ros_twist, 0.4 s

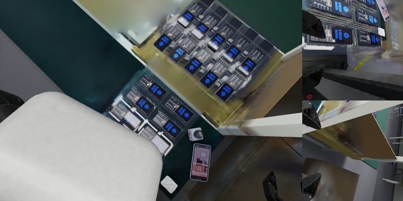R 386 -441 259, 76 32 -57, 41 -91 3, 92. L -77 133 81, 13 -70 -70, -99 -3 -14, 60. Camera 183 -34 891, 13 12 -99, 69 -73 0

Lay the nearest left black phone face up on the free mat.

right_twist: {linear: {x: 0.000, y: 0.000, z: 0.000}, angular: {x: 0.00, y: 0.00, z: 0.00}}
right_gripper: {position: 0.092}
left_twist: {linear: {x: -0.006, y: -0.044, z: -0.026}, angular: {x: 0.02, y: -0.34, z: -0.01}}
left_gripper: {position: 0.059}
